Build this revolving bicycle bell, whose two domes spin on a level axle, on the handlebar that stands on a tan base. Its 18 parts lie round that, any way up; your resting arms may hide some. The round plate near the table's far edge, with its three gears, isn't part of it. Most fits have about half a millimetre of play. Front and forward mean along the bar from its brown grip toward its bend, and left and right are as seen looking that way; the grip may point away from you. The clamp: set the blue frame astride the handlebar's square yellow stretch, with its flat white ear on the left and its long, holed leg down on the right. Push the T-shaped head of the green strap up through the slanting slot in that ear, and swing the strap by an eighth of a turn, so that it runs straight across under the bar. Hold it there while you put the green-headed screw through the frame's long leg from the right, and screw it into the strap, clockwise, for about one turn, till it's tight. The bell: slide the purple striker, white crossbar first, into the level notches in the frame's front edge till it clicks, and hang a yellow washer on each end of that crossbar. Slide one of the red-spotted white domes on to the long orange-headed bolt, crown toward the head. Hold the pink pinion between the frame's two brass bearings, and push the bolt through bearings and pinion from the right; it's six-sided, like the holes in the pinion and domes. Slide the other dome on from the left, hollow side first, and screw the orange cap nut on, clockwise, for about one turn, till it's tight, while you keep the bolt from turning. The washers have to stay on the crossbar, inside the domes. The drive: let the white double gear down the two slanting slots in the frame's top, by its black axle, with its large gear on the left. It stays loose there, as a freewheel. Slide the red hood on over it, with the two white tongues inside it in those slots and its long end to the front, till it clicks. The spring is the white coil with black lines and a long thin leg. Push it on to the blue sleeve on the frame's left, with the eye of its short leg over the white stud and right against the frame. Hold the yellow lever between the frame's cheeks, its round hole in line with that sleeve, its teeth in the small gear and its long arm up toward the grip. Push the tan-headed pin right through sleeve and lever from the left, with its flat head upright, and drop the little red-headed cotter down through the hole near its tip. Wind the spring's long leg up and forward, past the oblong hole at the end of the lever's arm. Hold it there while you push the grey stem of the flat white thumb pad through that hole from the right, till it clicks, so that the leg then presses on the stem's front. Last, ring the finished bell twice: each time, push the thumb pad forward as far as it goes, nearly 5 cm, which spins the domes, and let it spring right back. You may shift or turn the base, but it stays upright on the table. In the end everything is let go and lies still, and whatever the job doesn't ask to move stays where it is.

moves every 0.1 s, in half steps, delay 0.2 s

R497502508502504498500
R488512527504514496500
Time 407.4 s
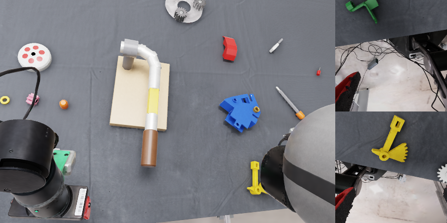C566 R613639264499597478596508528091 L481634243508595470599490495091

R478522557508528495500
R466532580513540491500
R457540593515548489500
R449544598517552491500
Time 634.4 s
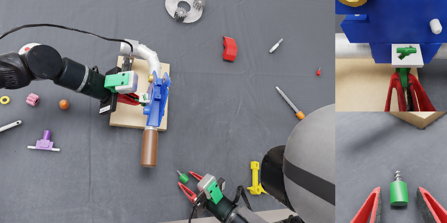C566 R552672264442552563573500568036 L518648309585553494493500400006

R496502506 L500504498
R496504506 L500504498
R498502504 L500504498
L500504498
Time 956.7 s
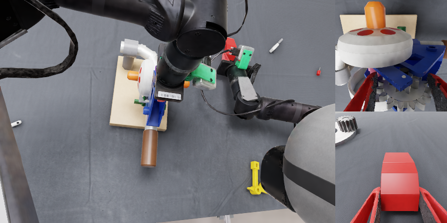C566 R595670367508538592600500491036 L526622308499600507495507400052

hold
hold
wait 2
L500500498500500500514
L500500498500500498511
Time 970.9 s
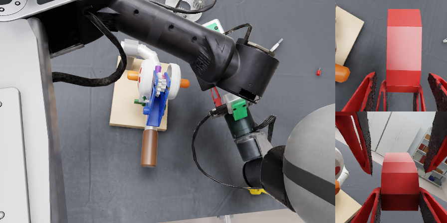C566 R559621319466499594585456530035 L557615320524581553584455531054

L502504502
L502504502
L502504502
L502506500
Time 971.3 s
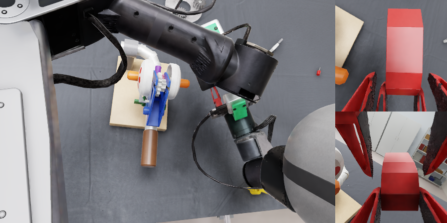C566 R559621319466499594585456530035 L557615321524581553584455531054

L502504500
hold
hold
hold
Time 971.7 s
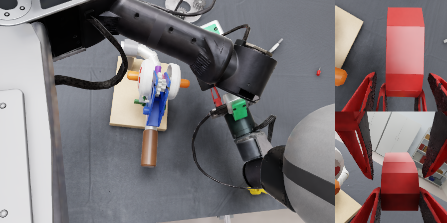C566 R559621319466499594585456530035 L558616321524581553584455531054

hold
L500500500502502500460
L500500500502502500460
L500502500500500500460
L500500500500500500465
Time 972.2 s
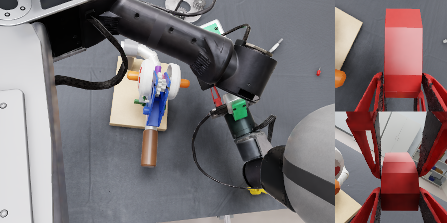C566 R559621319466499594585456530035 L558616321524581553584455530035

L500500498500500500465
L500500498500500500465
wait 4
R500500502500500500514
R502500502500500500510
R502500502500500498507
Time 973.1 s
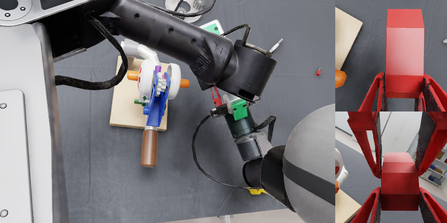C566 R559621319466499594585456530036 L558616321524581553584455530035

R506502502
R508502497
R509502491
R509502487
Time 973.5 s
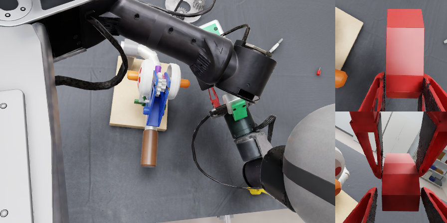C566 R558620319465498594584456531044 L557616321524581554584456530035

R511504487
R511504493
R512506495
R513504493
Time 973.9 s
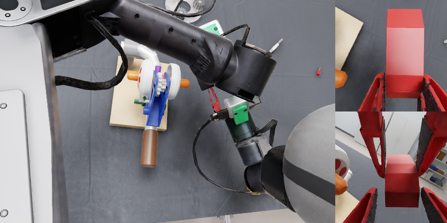C566 R558620316464499593584456531044 L558616321524581554584456530035

R513504491
R513504493
R512504495
R512504495
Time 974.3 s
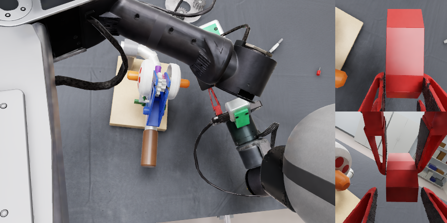C566 R559620315464498593584456531044 L558616321524581554584456530035

R512504497
R510504497
R510502497
R510502497
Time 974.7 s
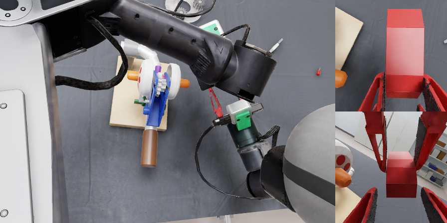C566 R560621314464498593584456531044 L558616321524581554584456530035

R510502497
R510504497
R510504497
R510504497
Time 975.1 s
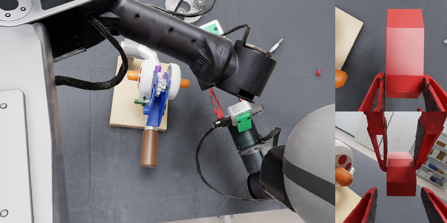C566 R560620313464498593584456531044 L558616321524581554584456530035

R510502497
R510502497
R510502497
R510504497
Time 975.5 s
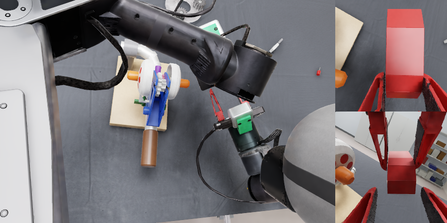C566 R560620312464498593584456532044 L558616321524581554584456530035

R510504499
R510504501
R510502501
R510502503
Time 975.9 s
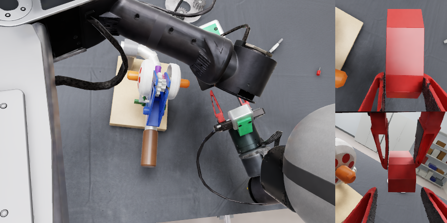C566 R560620311464498593584456532044 L558616321524581554584456530035

R508502503
R504502500
hold
hold
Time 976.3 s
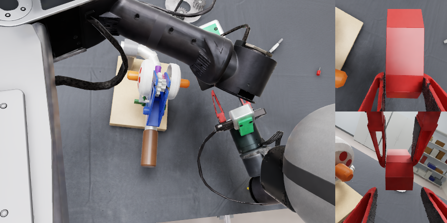C566 R561621311465499594584456531044 L558616321524581554584456530035

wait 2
L490494497496504502490
L480488493492506505490
L472480494489506507490
L468478498489506507490
L470480496489506507490
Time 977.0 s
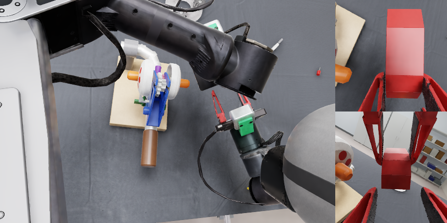C566 R561621311465499594584456531044 L556615319523584549587460528035

L470482494489506507490
L473482492487506507490
L473484492487506507490
L473482492487506507490
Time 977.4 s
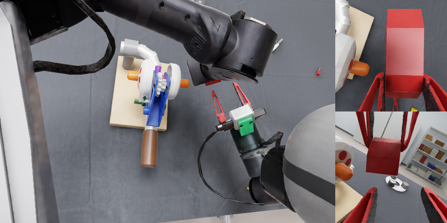C566 R561621311465499594584456531044 L551612317521589540591467526035

L478486494492504505490
L479488492492504505490
L477492484485506507490
L475488482485506507490
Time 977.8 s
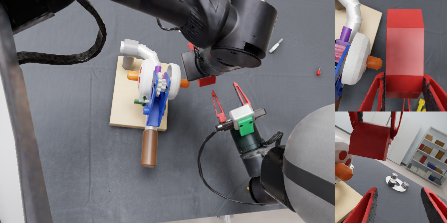C566 R561621311465499594584456531044 L547610314519593532594473523035

L475486484487508507490
L475488484485508507490
L473492484485508507490
L473492484485508507490
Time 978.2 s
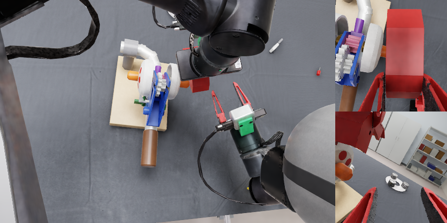C566 R561621311465499594584456531044 L543608310515597521597481518035

L475494484487506507490
L475494486487508507490
L471494486485510507490
L471494490485506507490
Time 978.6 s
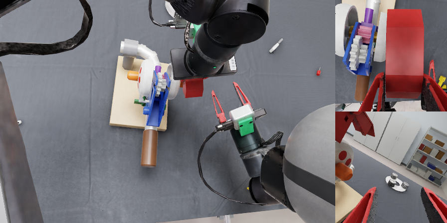C566 R561621311465499594584456531044 L539608306512599511598487511035

L473496492487506507490
L482496495492504503490
L484498495492502503490
L480498495490504505490
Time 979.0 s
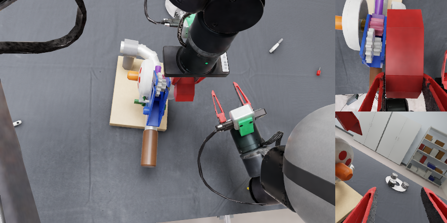C566 R561621311465499594584456531044 L535607304508600503599491507035

L480500495490506505490
L482502495490504503490
L482502493490504503490
L482502493492504503490
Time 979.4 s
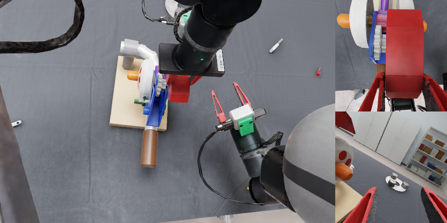C566 R561621311465499594584456531044 L532607304505600498600495502035

L484502495492502503490
L488502495494500504490
L490504497494500502490
L492504497
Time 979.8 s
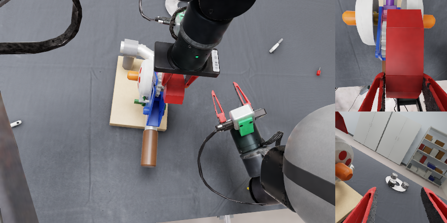C566 R561621311465499594584456531044 L530607303503600494600497500035

L490506499494500502490
L490504501
L492504501496500502490
L492504499
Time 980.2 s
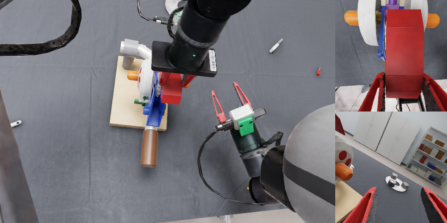C566 R561621311465499594584456531044 L529608303502600492600498499035

L492504497496502502490
L492504497
L494504500
L494504500494500500490
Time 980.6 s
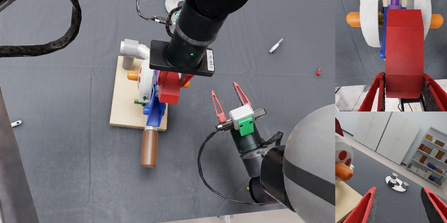C566 R561621311465499594584456530044 L528609304501600491600499497035

L492506499
L492506499496500502490
L490506497
L490506497494500502490
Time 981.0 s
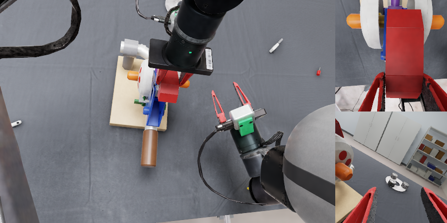C566 R561621311465499594584456530044 L528609304501600490600498496035

L490508497494500502490
L492508495494500502490
L492506493
L495506492
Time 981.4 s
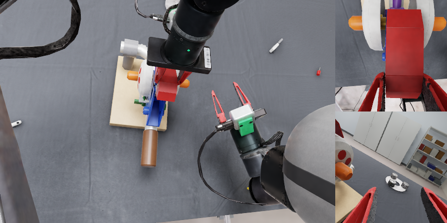C566 R561621311465499594584456530044 L527609305501599490600499495035

L495506492
L495506492
L495506492
L496504494
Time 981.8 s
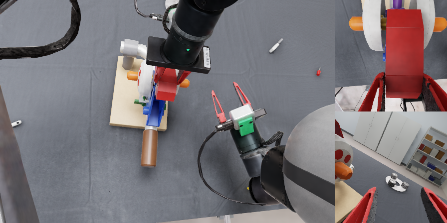C566 R561621311465499594584456530044 L527609305501599489600499496035

L496504494
L496504494
L496504494
L496504494
L496504494
L498504494
L498504494
L498504494
L498504494
L496506494
L494508494
L494510496
L494512496498502500490
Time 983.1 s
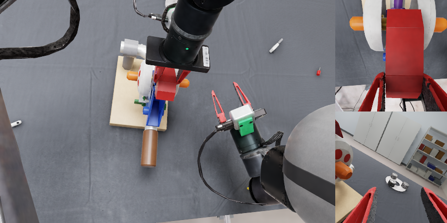C566 R561621311465499594584456530044 L527609305501599489600499496035

L494514494
L494514494
L502504502
L502506502
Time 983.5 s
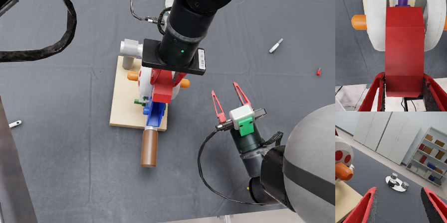C566 R561621311465499594584456530044 L525611305501599487600499496035

L504506504
L504508504
L504508504
L504508504
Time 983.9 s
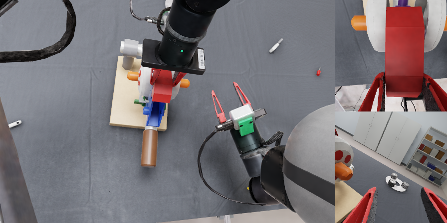C566 R561621311465499594584456530044 L525612305501599487600499496035

L504508506
L504506506
L502506504
L502504502
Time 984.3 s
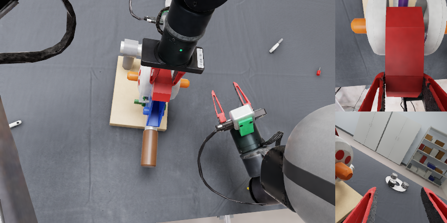C566 R561621311465499594584456530044 L525612306501599487600498496035

L502504502
L502502502
L502502502
hold
hold
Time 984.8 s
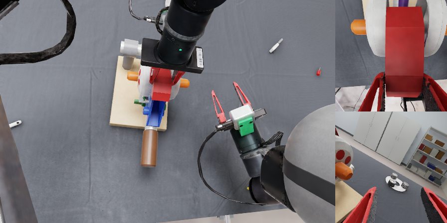C566 R561621311465499594584456530044 L525613306501599487600498496035

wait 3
L502500500
L504500500
L506500502
L506500502
L506500502
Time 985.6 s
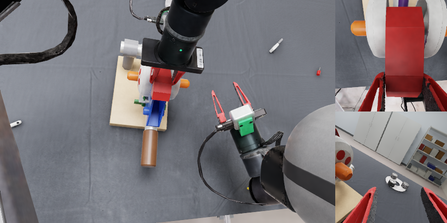C566 R561621311465499594584456530044 L525613306500599488600499496035

L506498500
L506498500
L506498500
L506498500
L506498500
L504498500
L504500500
hold
L504496502
L506494502
L504494502
L504494502
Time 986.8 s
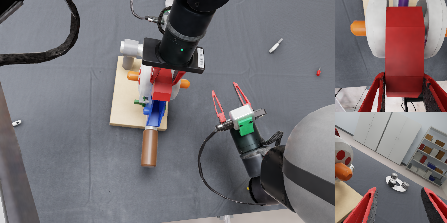C566 R561621311465499594584456530044 L526613306500599487600500496035

L504494502
L502494502
L502494502
L502496502
L502496502
L502496502
L502496502
L500496502
hold
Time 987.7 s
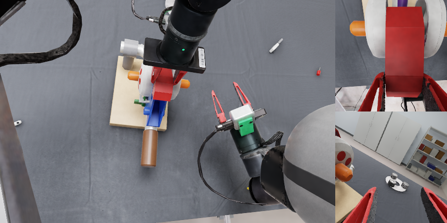C566 R561621311465499594584456530044 L526613306500599487600500496035

hold
hold
hold
hold
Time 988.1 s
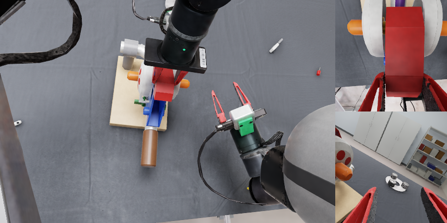C566 R561621311465499594584456530044 L526612306501599487600499495035

L496502504
L498504504
L498504504
L496504504
L498504504
L498504504
L498504504
L498504504
L498504502
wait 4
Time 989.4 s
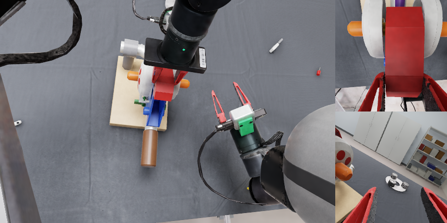C566 R561621311465499594584456530044 L526613306500599487600499495035

L498502502
hold
L498502502
L498504504500500502490
L500506506
L498506506
L498504504
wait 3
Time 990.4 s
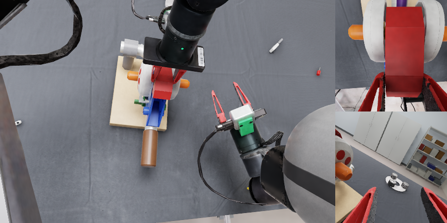C566 R561621311465499594584456530044 L526614308500599487600499495035

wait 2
L498502502
L500504504
L500506504498500500490
L500506504
L500504502
L502504502498500500490
